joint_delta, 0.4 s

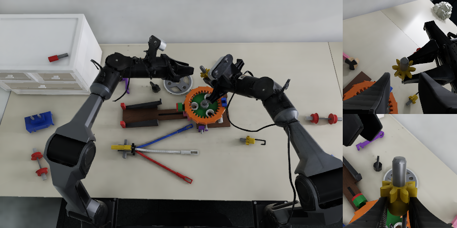R joints 17 93 -71 48 35 -70, 407 -80 260, 53 59 -61, 78 -62 8, 21. L joints -16 108 -92 -72 59 56, 412 -7 306, 22 -90 -38, -73 -41 55, 28. Camera -11 4 989, 37 5 -93, 2 -100 -4

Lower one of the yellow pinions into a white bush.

R500500500500500500479 L462532467507464482499
